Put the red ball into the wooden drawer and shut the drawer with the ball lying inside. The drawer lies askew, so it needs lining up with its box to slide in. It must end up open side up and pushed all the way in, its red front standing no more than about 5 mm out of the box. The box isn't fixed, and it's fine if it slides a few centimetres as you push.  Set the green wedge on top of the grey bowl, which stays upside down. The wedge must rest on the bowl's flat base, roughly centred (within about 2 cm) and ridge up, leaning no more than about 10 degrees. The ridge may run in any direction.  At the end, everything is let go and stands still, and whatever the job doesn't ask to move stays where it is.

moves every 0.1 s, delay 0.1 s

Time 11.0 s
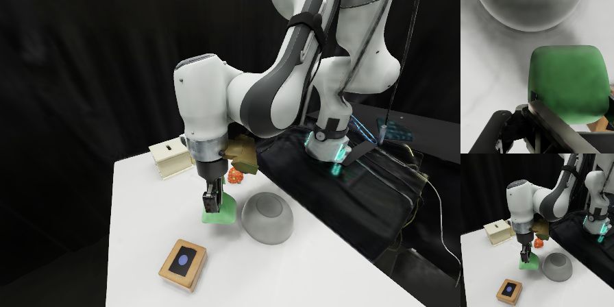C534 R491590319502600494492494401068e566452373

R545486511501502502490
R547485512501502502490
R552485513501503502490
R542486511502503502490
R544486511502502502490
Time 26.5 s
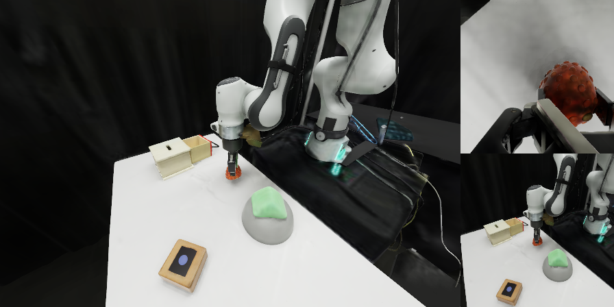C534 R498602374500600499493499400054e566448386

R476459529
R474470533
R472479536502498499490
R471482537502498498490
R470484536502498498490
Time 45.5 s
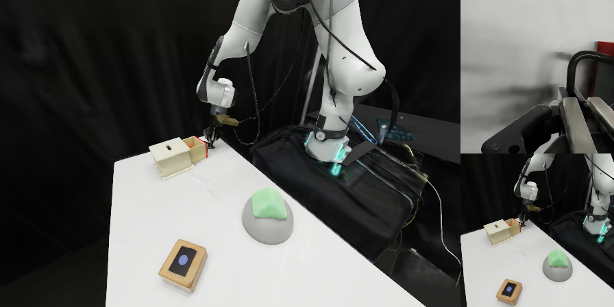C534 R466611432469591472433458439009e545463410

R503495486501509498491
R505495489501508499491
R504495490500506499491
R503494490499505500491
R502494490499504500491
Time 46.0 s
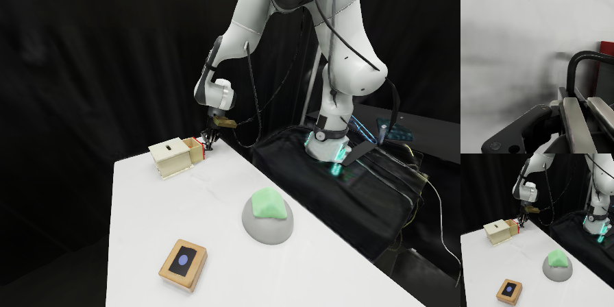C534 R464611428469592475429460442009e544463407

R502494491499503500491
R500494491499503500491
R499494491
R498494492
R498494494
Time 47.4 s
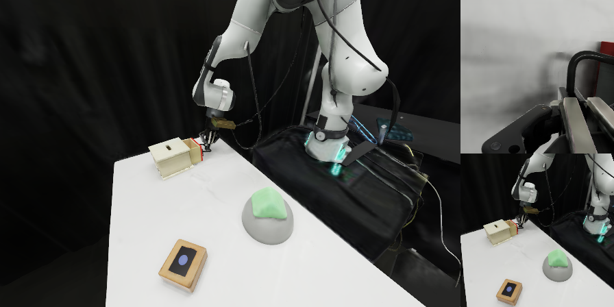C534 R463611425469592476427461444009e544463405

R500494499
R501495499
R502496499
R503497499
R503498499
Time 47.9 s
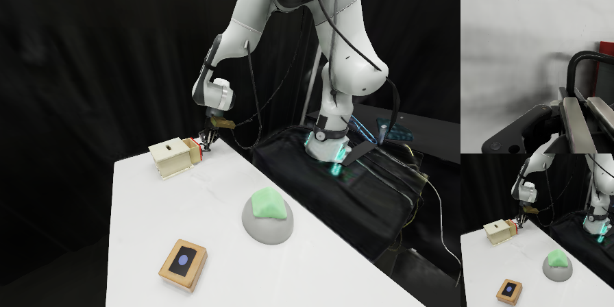C534 R462610425468592476427460444009e545463405

R503498499
R503498499
R503498499
R503499500
R503499500
R502499500
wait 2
R496500496
R490500492
R481500486
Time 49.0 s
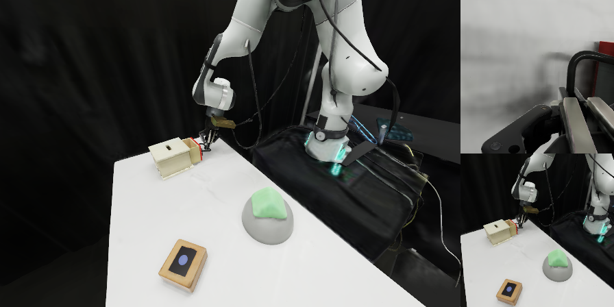C534 R463610424468592476427460445009e545462404

R472500481
R475501485
R474504487
R475508491
R476510493
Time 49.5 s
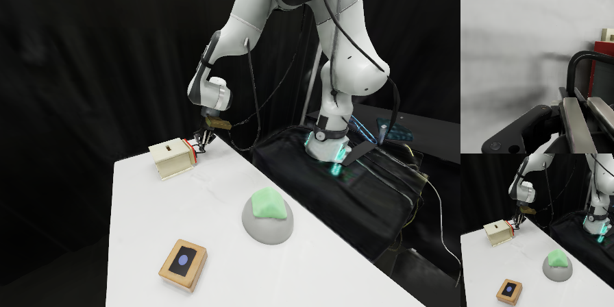C534 R456607417467591475427458446009e544463402

R480512496502498499491
R481512497502498498491
R483513498502498498491
R484513498502498498491
R484513498501498499491
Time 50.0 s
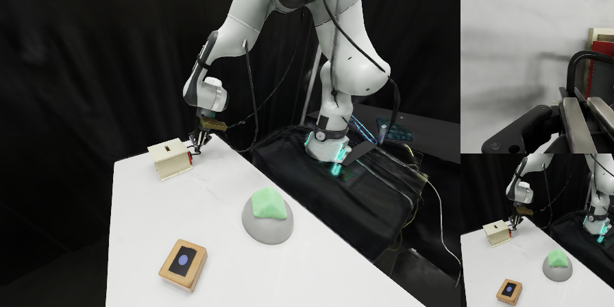C534 R451607414467591475427458446009e543464400

R484512499502498499491
R487512501502498498491
R488512500502498498491
R487512500502498498491
R489513502501498498491
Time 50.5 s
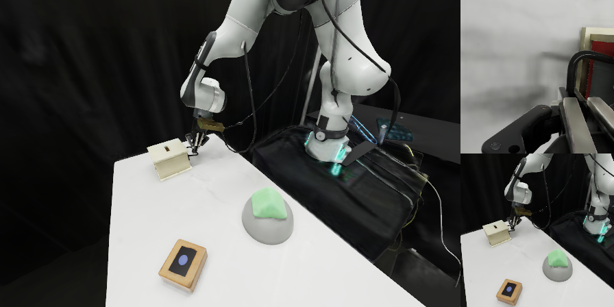C534 R448607412466591475427458446009e542465399

R491513503502498498491
R492513504501498498491
R493512504501498498491
R494512505501498498491
R494512505501498498491
R494512505501498498491
R494512505501498498491
R494512505501498498491
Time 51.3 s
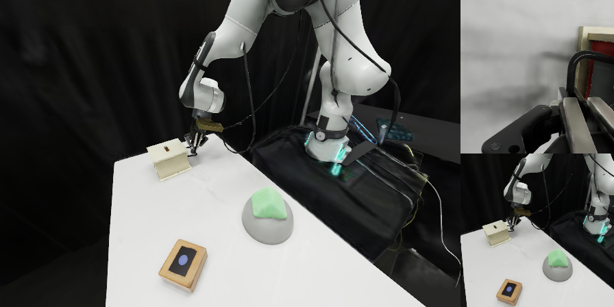C534 R447607411466591475427458446009e541466399

R496512504
R498511504
R499508503
R501505503
R501503502
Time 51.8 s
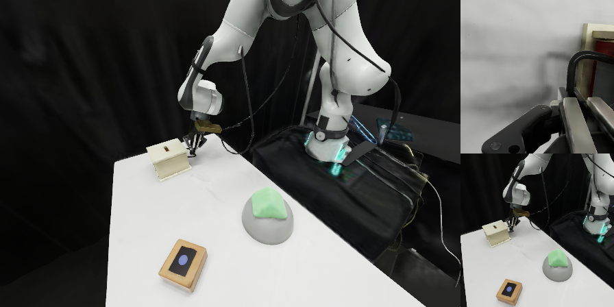C534 R446609412468591475428459444009e540468399

R502503502
R502503502
R502503502500500499522
R502503502500500499522
R502503502500500499522
R502503502500500499512
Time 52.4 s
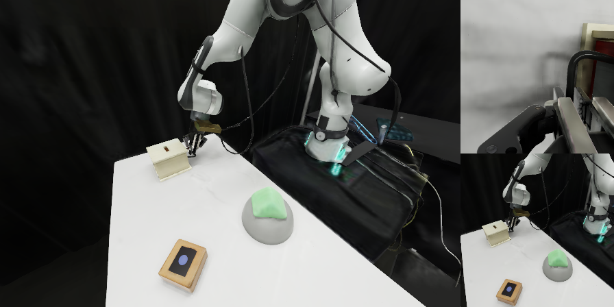C534 R445609412468591475428459444031e539468399

R502503502
R502503502
R502502501
R502502501
R502501501
R502501501
R502501501
R504496502
R506490503
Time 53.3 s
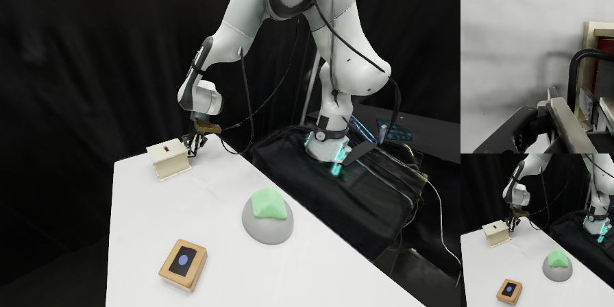C534 R445609413468591475427460444031e540468399

R511475507
R515459508
R521442510
R529431509
R532434505
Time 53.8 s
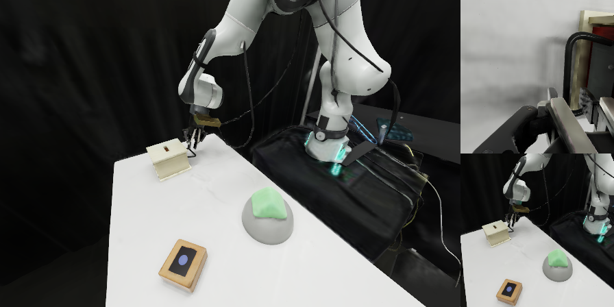C534 R446599418468592476427461444031e545463400

R533441502
R529458498
R525472496
R519485495
R515493494
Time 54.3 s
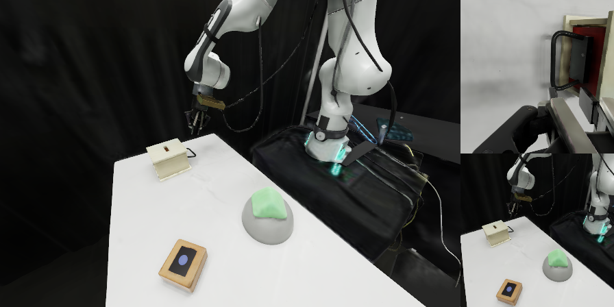C534 R452583421468591476427460445031e555453401

R512497494
R511497494
R510496495
R510496495
R510496496
R510496496
R509495496
R509495495
R509495495
R509495495
R509495495
R509495496
R509495496
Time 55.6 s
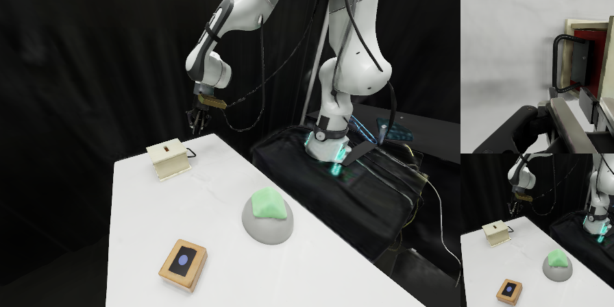C534 R453583420469592475427460444031e557452401

R507495497
R505496498
R502498499
hold
hold
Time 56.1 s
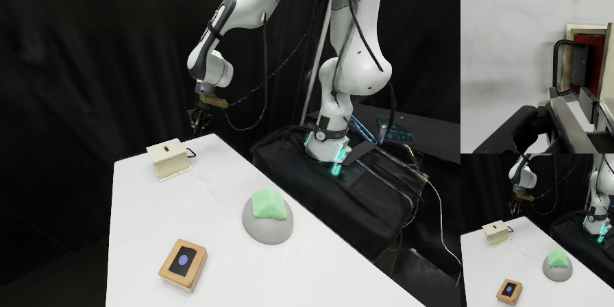C534 R454582419468592475427460444031e558451401

hold
hold
hold
hold
hold
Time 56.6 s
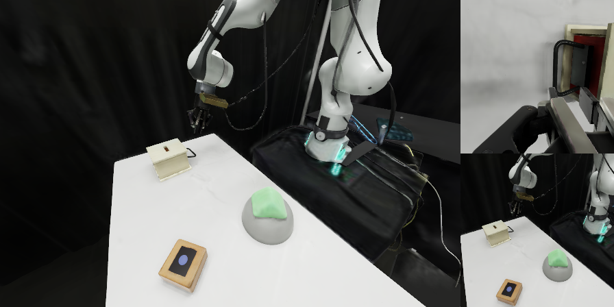C534 R455582419469592475427460444031e558451401

hold
hold
hold
hold
hold
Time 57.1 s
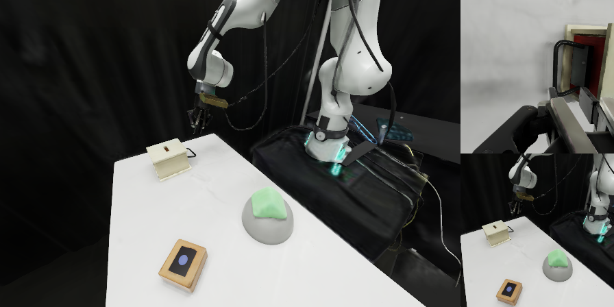C534 R455582419469592475427460444031e558451401

hold
hold
hold
hold
hold
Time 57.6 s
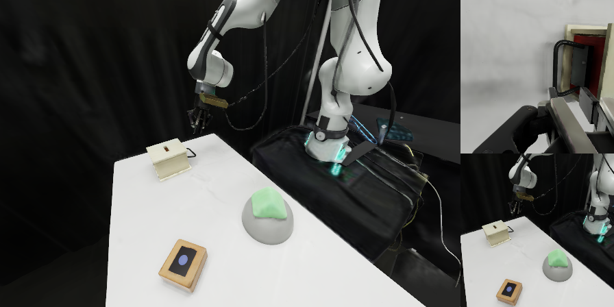C534 R455582419469592475427460444031e558451401

done
